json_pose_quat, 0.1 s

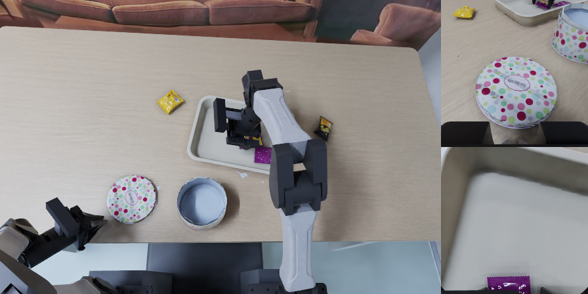R 447 -136 17, -2 34 -94, 100 5 -1, 65. L 195 273 17, 60 -63 -49, -72 -70 1, 12. Camera 51 -35 838, 41 -2 -91, -1 -100 2
{"right": {"position": [0.447, -0.136, 0.017], "rotation": [0.128, -0.680, -0.712, -0.117], "gripper": 0.065}, "left": {"position": [0.195, 0.273, 0.017], "rotation": [0.202, 0.797, -0.333, 0.461], "gripper": 0.012}}

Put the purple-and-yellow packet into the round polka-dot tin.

{"right": {"position": [0.439, -0.144, 0.007], "rotation": [0.134, -0.682, -0.711, -0.106], "gripper": 0.029}}
